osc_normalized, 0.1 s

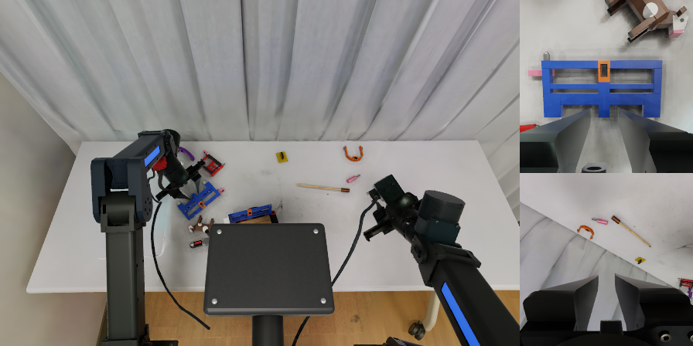R 338 -274 211, 75 12 -65, -42 84 -34, 20. L 448 229 18, -11 -26 -96, -67 73 -12, 29. Camera 21 13 852, 52 1 -85, 2 -100 0

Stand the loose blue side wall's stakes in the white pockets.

[0.000, 0.000, 0.000, 0.000, 0.000, 0.000, 0.52, 0.001, -0.002, 0.004, 0.000, 0.000, 0.000, 1.00]
